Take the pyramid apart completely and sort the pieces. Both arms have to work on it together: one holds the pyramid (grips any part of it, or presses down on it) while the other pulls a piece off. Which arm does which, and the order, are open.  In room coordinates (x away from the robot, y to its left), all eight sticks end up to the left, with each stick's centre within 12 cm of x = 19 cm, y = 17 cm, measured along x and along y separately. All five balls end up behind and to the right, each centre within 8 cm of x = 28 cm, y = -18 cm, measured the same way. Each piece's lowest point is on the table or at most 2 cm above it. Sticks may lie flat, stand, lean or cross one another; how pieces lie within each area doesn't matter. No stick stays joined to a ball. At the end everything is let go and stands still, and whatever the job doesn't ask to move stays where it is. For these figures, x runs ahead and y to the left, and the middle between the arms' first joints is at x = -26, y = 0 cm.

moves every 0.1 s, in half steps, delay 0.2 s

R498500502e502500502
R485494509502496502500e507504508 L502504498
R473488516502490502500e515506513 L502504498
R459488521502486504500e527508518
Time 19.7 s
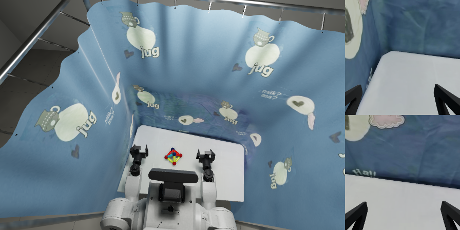C561 R569810349504533594600499496089e555802190 L444811356503535594600501496089e443802196

R450482528502482504500e536510526
R442482528500480502500e544510531
R436480529500476502500e551510535
R430480527502472502500e557510540
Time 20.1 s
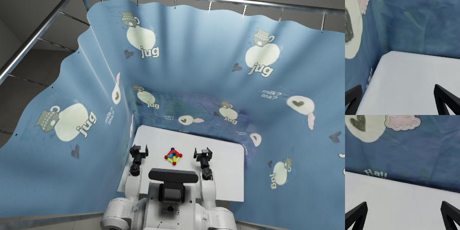C561 R561809352495534594600500505089e560803193 L444811356503535594600501496089e443802196

R428482525500472500500e561508544
R425486521498470500500e565506548
R421488516498468500500e570504551
R426492509496468496500e574500553
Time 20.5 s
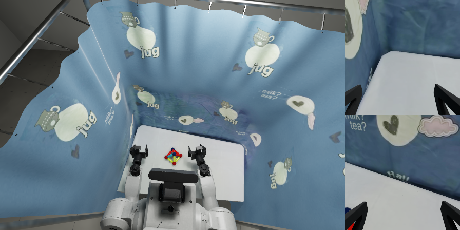C561 R546807356478535591597501523089e570805199 L444811356503535594600501496089e443802196

R430498501494468494500e576496553
R436500496494468494500e576492555
R443506492492468495500e576488555
R449514488489468493500e576484555
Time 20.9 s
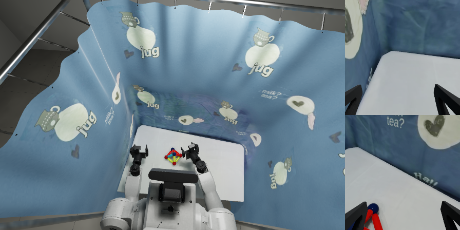C561 R531808356459540582590501544089e583804208 L444811356503535594600501496089e443802196

R459516483489470491500e574480553
R468520478489472491500e572476551
R476522476489476489500e569474547
R486526475489478489500e565472544
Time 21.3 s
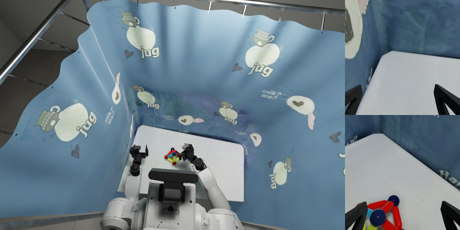C561 R520812352445548568578502562089e597801218 L444811356503535594600501496089e443802196

R492524476489478489500e559472542
R500524478487482491500e555472538
R505522480489486491500e549472535
R507520479489486491500e542474529
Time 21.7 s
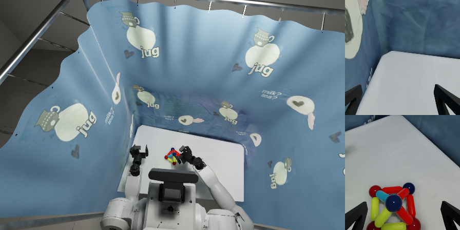C561 R517818345439558554568502574089e609796225 L444811356503535594600501496089e443802196

R507518481491488493500e536478526
R507514489494492494500e527480520
R505510492496494496500e521484515
R504504496e513490511
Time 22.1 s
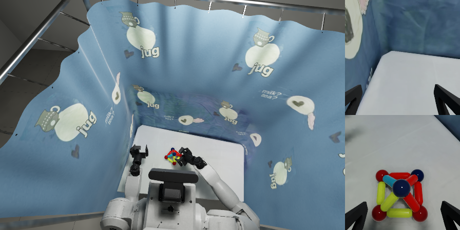C561 R518823341439565544561504579089e616792229 L444811356503535594600501496089e443802196

Re506496506
R498496500
R496496500
R496496500
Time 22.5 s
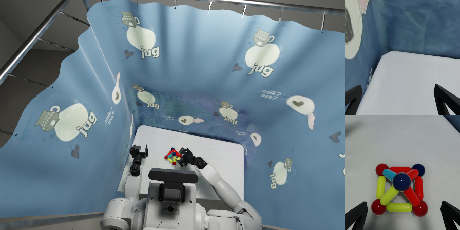C561 R519824340439567542560504580089e619790231 L444811356503535594600501496089e443802196

R496496500
R496496500
hold
hold
hold
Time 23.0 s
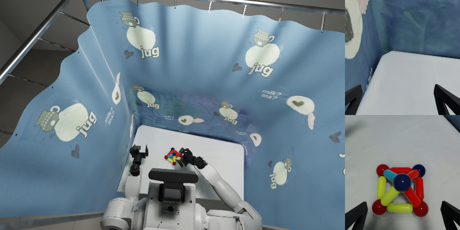C561 R519824340439567542560505580089e619790231 L444811356503535594600501496089e442802197

hold
L508500503500504502500e496500502
L533502508502516504500e489504509
L567504511505532508500e477506516
L597512511505546512500e464508525
L615516508505558516500e452510535
L622526495503564520500e447510542
L619540480500568524500e445508544
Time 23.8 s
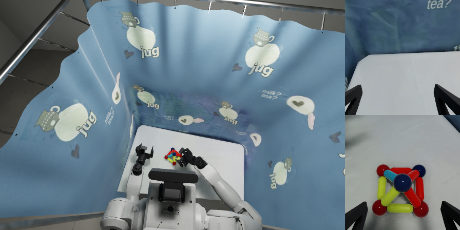C561 R519824340439567542560505580089e619790231 L460814356525534591595507471089e438803199

L609552460496570526500e443506542
L591560450494566528500e445504542
L566562445494560526500e449502538
L544560447494550525500e456500533
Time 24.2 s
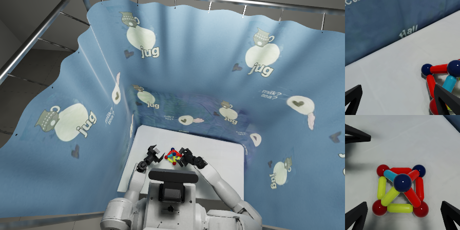C561 R519824340439567542560505580089e619790231 L485823350560542568568519429089e428804206

L525550458493538521500e466500526
L510530475497522512500e479500518
L502510494500508504500e491500509
hold
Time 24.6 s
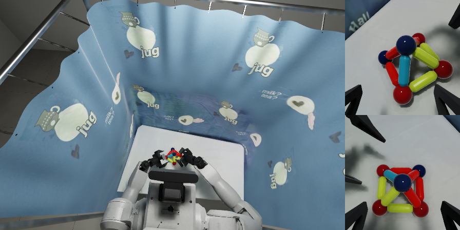C561 R519824340439567542560505580089e619790231 L494834339571555544539522410089e421804211

hold
hold
hold
R500502500500500502460 L500500502498502500460
R500502498502502506460 L500500502496502500460
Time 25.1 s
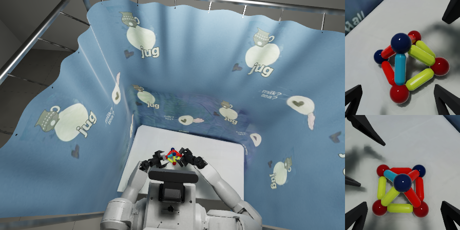C561 R519824340439567542560505580089e619790231 L494834338571556543537523410089e420804212

R492510501507504512470 L500500504494504500460
R484524501509504513491 L502500502492506501478
R473540510505504508500 L513512507492506501494
R457544517 L525520514494506500500
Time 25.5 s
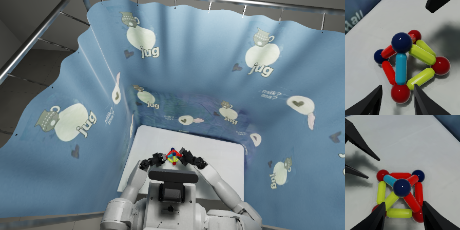C561 R518823341436562545560504580044e618791230 L494835339572557540534521409036e420805214

R454538525e462526531 L539532519494504500500
R458526535e464522537 L546534523
R476512530 L540526521
R489506521 L529518516
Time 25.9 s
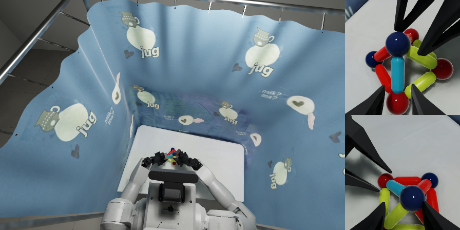C561 R510833342434560545561507579045e612795231 L499840341573559535531518407033e421806220

R496502506 L515508509
L504502504
R500502502500500502482 L502498500500500500476
R500502502500500502482 L500500500500500500476
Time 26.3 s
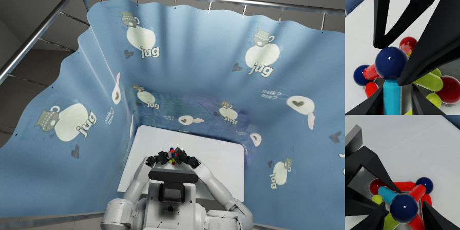C561 R508834346435560546561506579045e609797234 L504843343573559535531517406033e425808223

R500502500500500500489 L500500498500500500488
R500502500500500500494 L502500498498500500492
R500500500500500500494 L502500498498500500492
R500502500500500500494 L500502498500500500492
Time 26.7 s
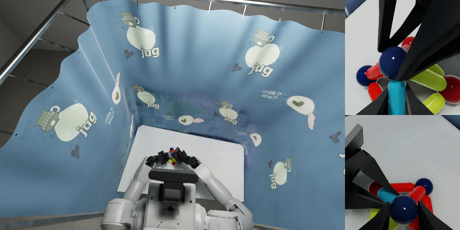C561 R508834346434559546561506579033e609797234 L504843344573559536532518407018e425808223

R500500500500500500504
hold
R500490500
R500478500
R509466509500502500500 L500498500502502494490
R518454521502506500500 L498496500501502490490
R535468542504510500500 L494496500501500486490
R548492553504514500500 L494498498503502486490
R545512545502512498500 L500496496503502486490
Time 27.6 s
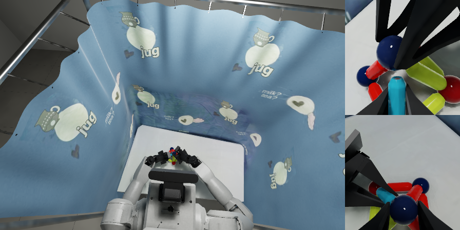C561 R510829348436560548563506577033e609796234 L504842345575555536531518407018e425808223

R545520543500512498500 L504502496499500492490
R545518547500512498500 L508506497
R548518553502514498500 L508508499
R535510542502512500500 L506508500
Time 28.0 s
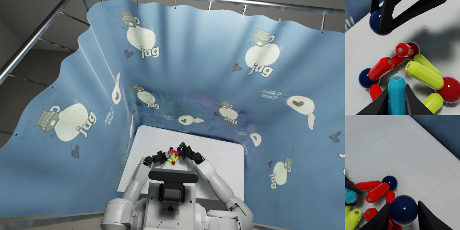C561 R520832357442561554570504572033e610796236 L503841345579550536532517407018e425808222

R535508542502510500500e505496518 L510510499
R539514543500512500500e504496522 L512514499
R552516554502514496500 L514516499
R541512539500510498500 L508514499
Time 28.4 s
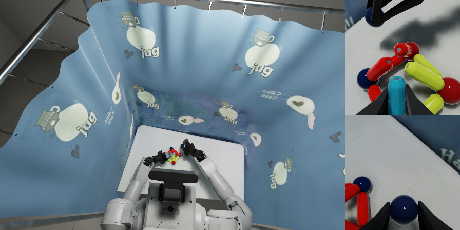C561 R527835366447561559576503565033e609797238 L504842344579549536532517407018e426808222

R539510541502510498500 L504514498
R539512547502512500500 L506514498
R542516549500514498500 L506512498
R535520540500510500500 L506510498
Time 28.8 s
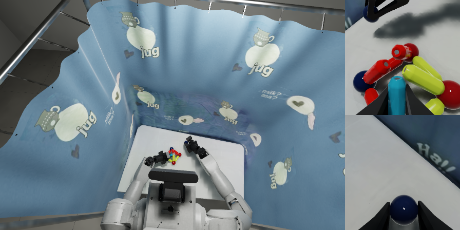C561 R536839374453562563581501559033e608797241 L505843345580548536532517407018e427808223

R524522532502508500500 L506508498
R511524517 L498492496
R502524506 L492478495
R500512502 L478462498
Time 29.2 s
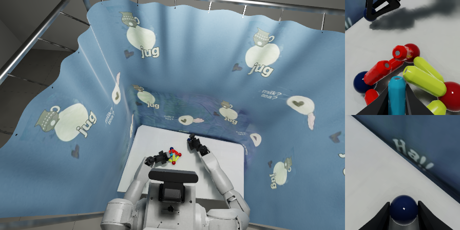C561 R543844381458562566585500553033e606798244 L506843345580549536532517407018e427808223

L466450502500496500490
R498498502500500500514 L451466517496484504490
R498496502500500500513 L452488525492478507490
R498496502500500500509 L450504536490472505490
